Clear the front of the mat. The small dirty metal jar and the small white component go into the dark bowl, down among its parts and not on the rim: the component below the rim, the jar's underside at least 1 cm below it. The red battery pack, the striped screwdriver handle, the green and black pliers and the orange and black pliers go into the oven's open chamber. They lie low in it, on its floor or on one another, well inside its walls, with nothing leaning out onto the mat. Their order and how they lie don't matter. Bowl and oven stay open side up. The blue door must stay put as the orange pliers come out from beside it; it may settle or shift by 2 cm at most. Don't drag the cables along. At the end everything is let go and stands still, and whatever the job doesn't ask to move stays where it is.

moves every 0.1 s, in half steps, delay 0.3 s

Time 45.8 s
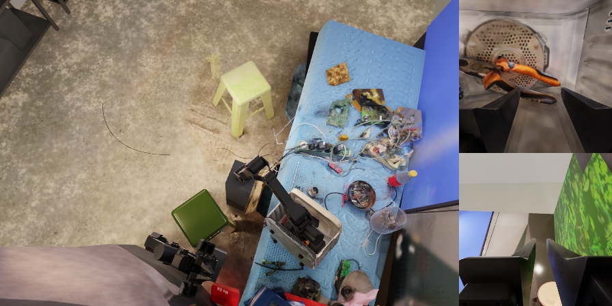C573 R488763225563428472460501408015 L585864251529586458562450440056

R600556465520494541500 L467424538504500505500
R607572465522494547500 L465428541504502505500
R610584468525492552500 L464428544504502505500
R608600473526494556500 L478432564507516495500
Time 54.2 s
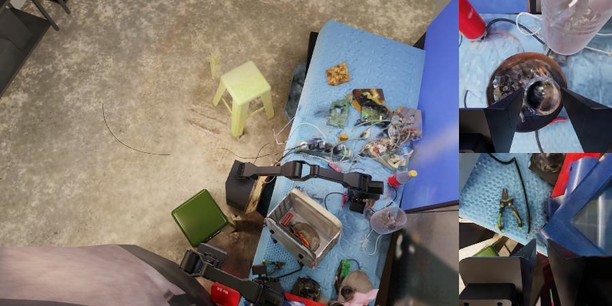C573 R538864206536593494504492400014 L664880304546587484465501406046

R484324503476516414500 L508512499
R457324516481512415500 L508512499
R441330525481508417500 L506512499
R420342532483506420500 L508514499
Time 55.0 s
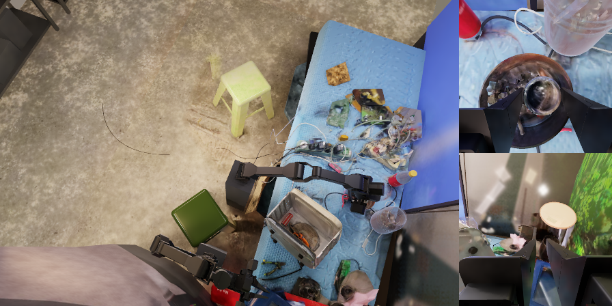C573 R532798207593501463464481409014 L667885303546587484465501406046

R391422545489496444500 L504506500
R400444541491494454500 L504508498
R409458537491496460500 L504508500500498500490
R426470530493496468500 L504508498
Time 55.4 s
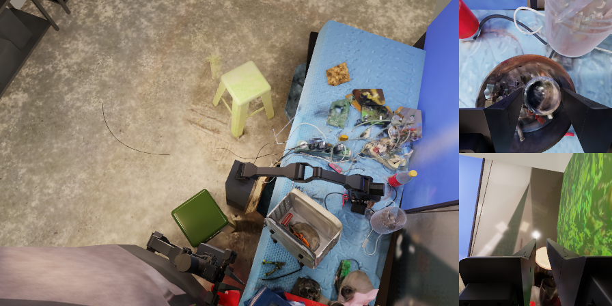C573 R512776216584458465458491410014 L668887303546587484465501406046

R440478524495496474500 L504510498
R458484518497496482500 L502506499500500500515
R471488513499498487500 L502502499500500500515
R485494506499500494500 L500500500500500500514
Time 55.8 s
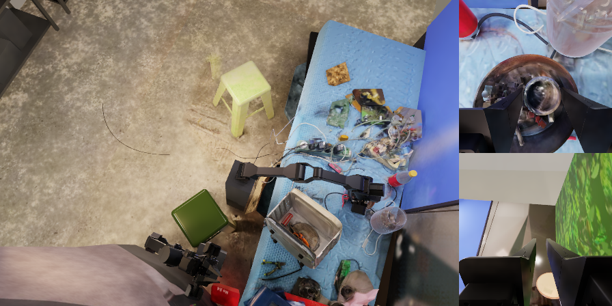C573 R492765224567432471459498409014 L669888303546587484466501406046

R494498502
hold
hold
hold
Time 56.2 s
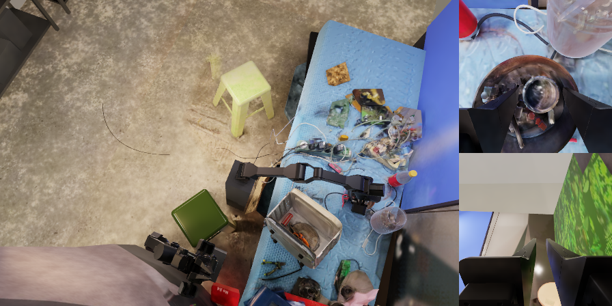C573 R487762226562426472460501409014 L669889303546587484466501406059

hold
L493480503
L485456506
L467434505497498503500
L455418502494498502500
L430408500492496506500
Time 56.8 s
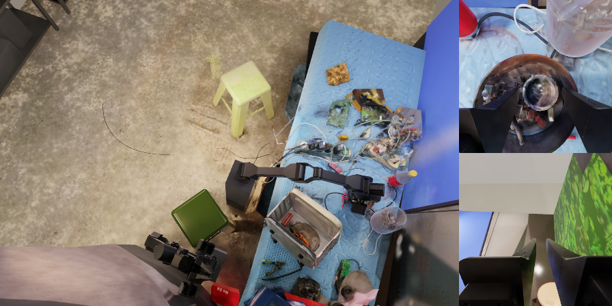C573 R487763226562426472460501409014 L668886303546587485466501406059

L414398498488496507500
L405396497488494507500
L404398496487494506500
L401400493489494505500
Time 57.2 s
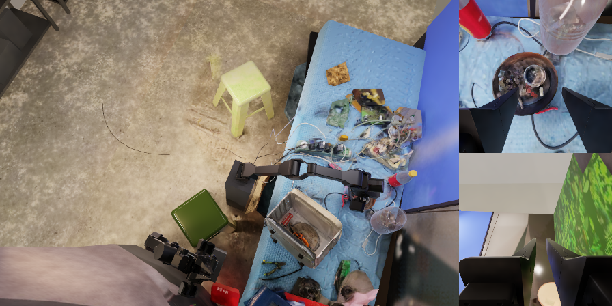C573 R487763226562426472460501409014 L658870304544588482468497405059

L399402494489494505500
L397406488488494503500
L395410484488494503500
L390416478490494502500
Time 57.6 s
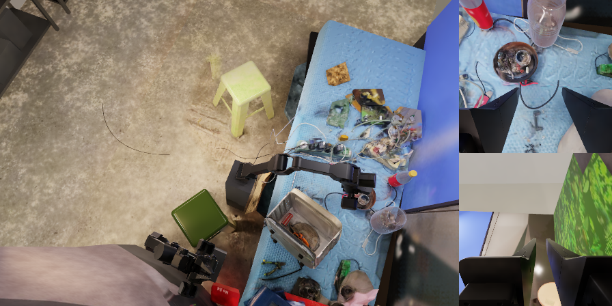C573 R487763226562426472460501408014 L638849303542588477473488404059

L387420470492496501500
L383432461494496501492
L382442455494494502492
L382458444494494502492
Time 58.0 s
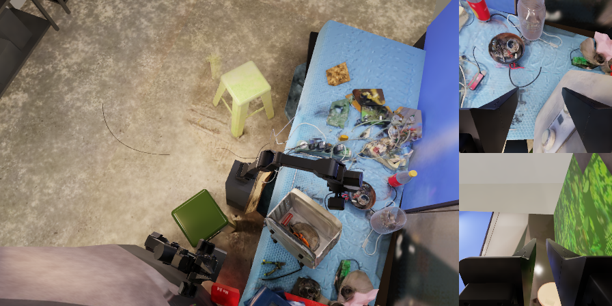C573 R487763226562426472460501408014 L617830299541587472477480405059

L381468436495496504500
L381480432495496504493
L382486429495496504500
L382494424494498501493
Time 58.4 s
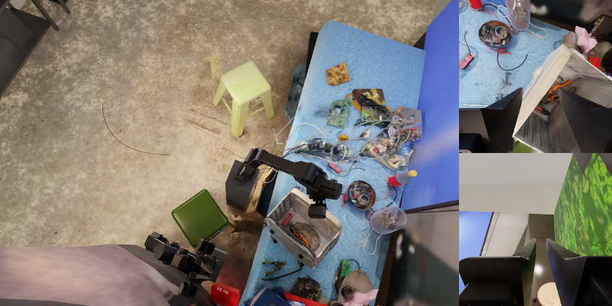C573 R487763226562426472460501408014 L593820289541586471481477405045

L382502424494498501500
L385514421494496502492
L388522422496494502500
L400544419501492502491
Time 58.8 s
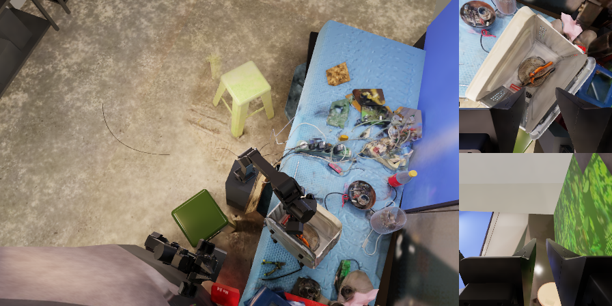C573 R487763226562426472460501408014 L569817274540586469483474405037

L410562417504492505500
L434588422509490507492
L450604424514490507500
L468616431516490506495
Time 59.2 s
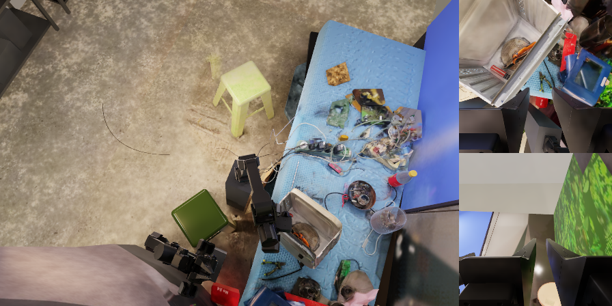C573 R487763226562426472460501408014 L547824258541586470487473405026

L477622436516488506500
L491628445516490506500
L498630451514492507500
L510622463512494508500
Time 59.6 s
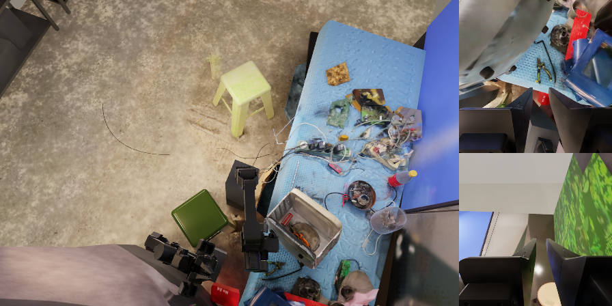C573 R487763226562426472460501408014 L539842246539590480494480402022

L518612471510496509500
L523590482508498508500
L523572488505500507500
L517550495504500505500
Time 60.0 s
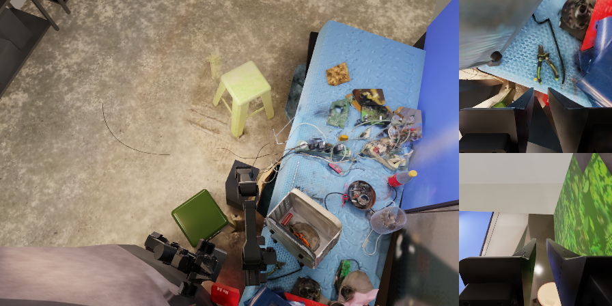C573 R487763226562426472460501408014 L538867236536593491501490400019

L513536494
L506518498
L502508499
hold
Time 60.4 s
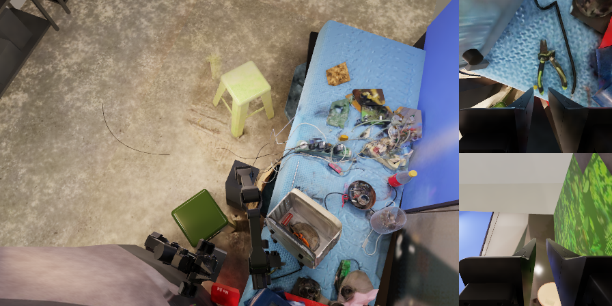C573 R487763226562426472460501408014 L543882234532595496503495400019

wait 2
L505518496
L512538493
L517548495
L515546495
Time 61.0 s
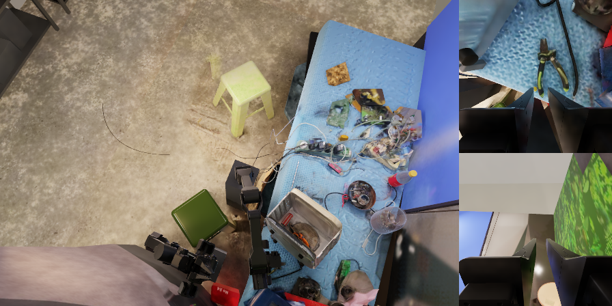C573 R487763226562426472460501408014 L543885233531595496503495400019

L512538497
L511532500
L506516499
L503506501
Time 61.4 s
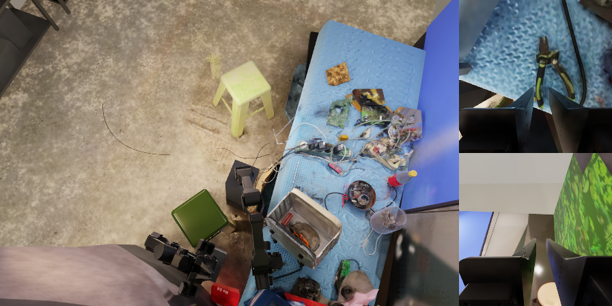C573 R487763226562426472460501408014 L546893232531595496503495400019

hold
hold
hold
hold
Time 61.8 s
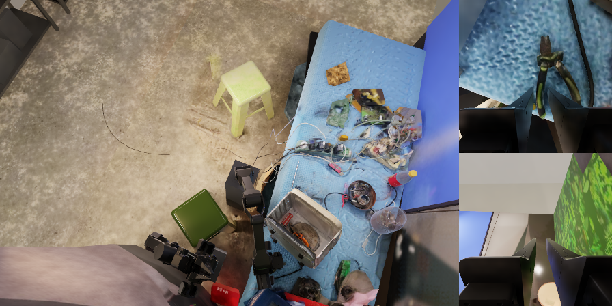C573 R487763226562426472460501408014 L547896232531595496503495400019

L500500500501498502482
L500500500501498502482
L499498498500500500491
L500500500500500500491
L500500500500500500491
hold
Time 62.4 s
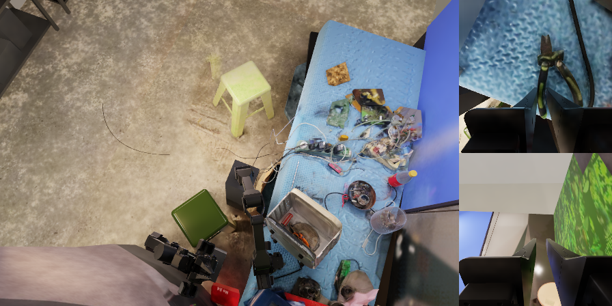C573 R487763226562426472460501408014 L547896232531595496503495400010

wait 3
L502484499
L504466498
L498448501
L493436503
L476418506490494498491
L463404505483488496491
